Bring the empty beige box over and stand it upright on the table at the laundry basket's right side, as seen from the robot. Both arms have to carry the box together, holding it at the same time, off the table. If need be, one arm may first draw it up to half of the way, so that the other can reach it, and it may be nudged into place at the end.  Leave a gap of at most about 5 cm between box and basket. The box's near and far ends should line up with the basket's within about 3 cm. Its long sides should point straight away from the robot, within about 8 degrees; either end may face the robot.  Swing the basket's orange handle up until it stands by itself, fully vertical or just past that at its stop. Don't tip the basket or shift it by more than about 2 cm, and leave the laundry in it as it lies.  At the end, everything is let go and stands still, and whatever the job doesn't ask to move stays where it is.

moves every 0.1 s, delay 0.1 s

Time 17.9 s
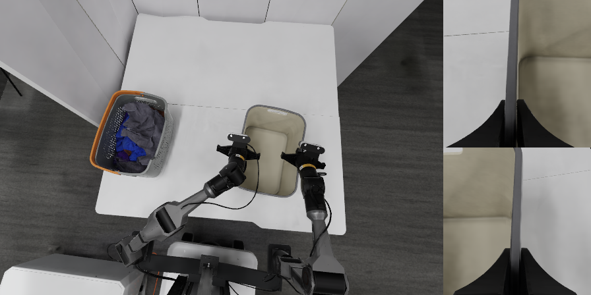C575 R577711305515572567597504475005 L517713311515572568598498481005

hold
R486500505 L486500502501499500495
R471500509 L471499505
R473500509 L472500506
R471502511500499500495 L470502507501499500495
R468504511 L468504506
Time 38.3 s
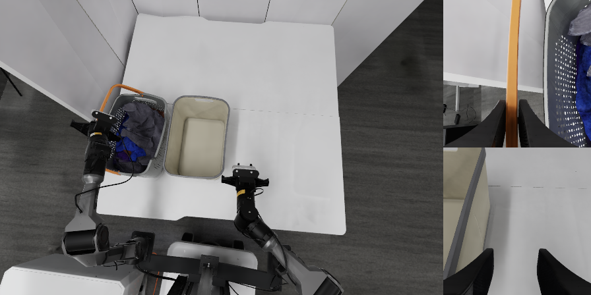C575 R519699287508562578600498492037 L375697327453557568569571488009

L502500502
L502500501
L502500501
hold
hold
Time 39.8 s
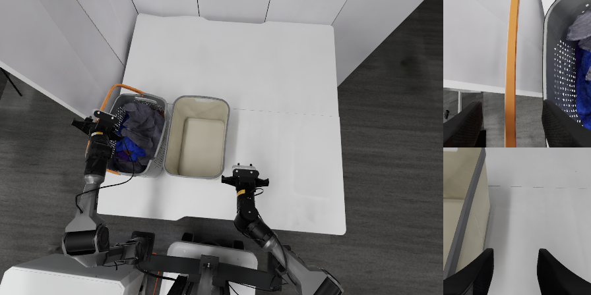C575 R519699287508562578600498492037 L376696328455556570568572486052

L502508499497501483500
L504507501498501479500
L505507502498502477500
L505509502498502477500
L505510502497502477500
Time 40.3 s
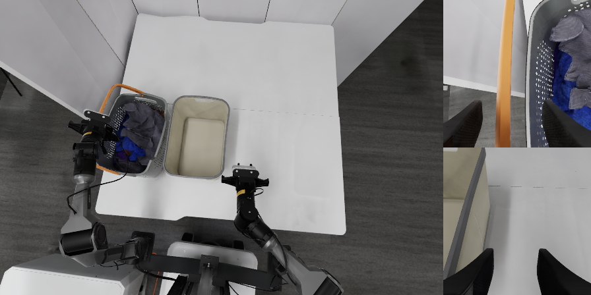C575 R519699287508562578600498492037 L376699326470567567584553485052

L506509503497502476500
L506509503498503476500
L506508503498503476500
L516496501499503485500
L526484499501502493500
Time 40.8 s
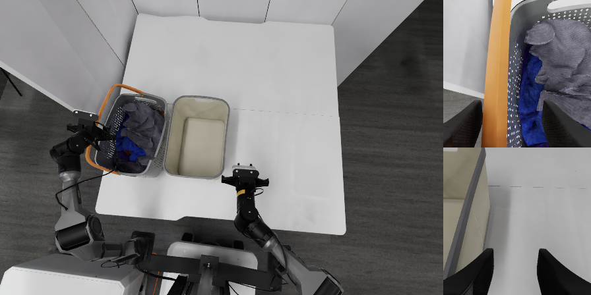C575 R519699287508562578600498492037 L376703326493576565596523484052

L538473496503502504500
L547465494504502512500
L549471493504502515500
L543482494503502514500
L533490495503501511500
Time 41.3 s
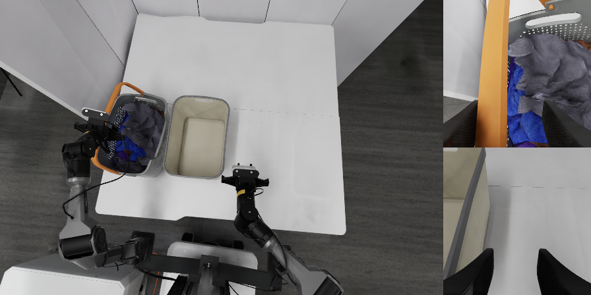C575 R519699287508562578600498492037 L390693324488573567593531483052

L525494497502500509500
L517496499502500506500
L514498499502501505500
L514499499501501504500
L514498499501501504500
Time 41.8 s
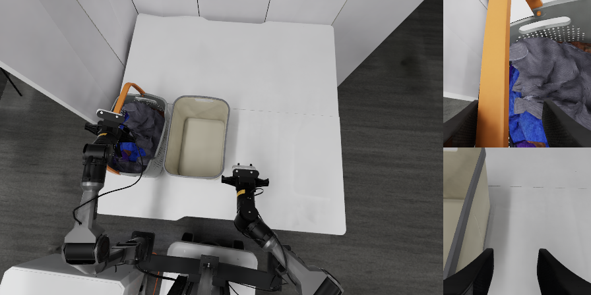C575 R519699287508562578600498492037 L399691322480570568590541484052

L514498499501501504500
L513499498501501504500
L512499498501501504500
L512499498501501503500
L510499498501501503500
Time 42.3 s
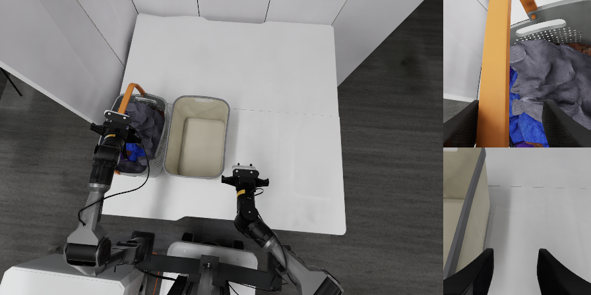C575 R519699287508562578600498492037 L403690322477568569588546485052

L507499498
L505499499
L504499499
L504499499
L504499499
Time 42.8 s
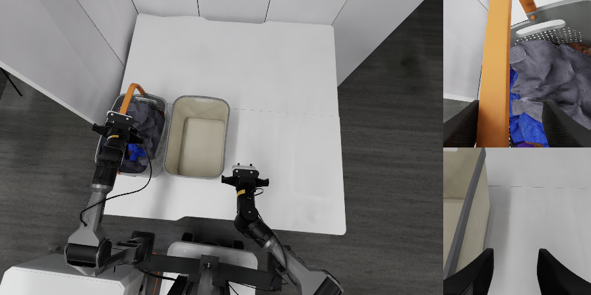C575 R519699287508562578600498492037 L404690322475567570587548485052

L504499500
L503499500
L503500500
L503500500
L503500500
L502500501
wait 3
L498486495
L496472489500501499500
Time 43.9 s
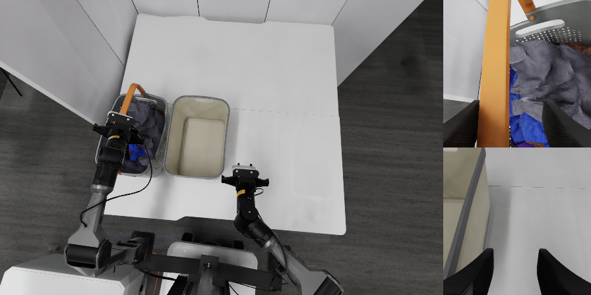C575 R519699287508562578600498492037 L405690321475567570586548484052

L496460477503502497500
L497453467506503494500
L495458466507502494500
L494468469506501494500
L493485480502499496500
